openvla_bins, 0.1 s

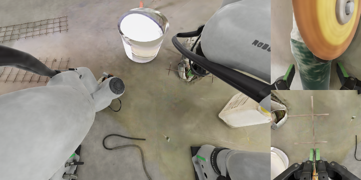R 225 -71 476, 0 41 91, -27 88 -39, 2. L -239 37 738, -51 15 85, 81 41 41, 86. Camera 721, 0 -40 -91

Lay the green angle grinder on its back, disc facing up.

128 128 128 128 128 128 1 128 128 129 128 128 129 242
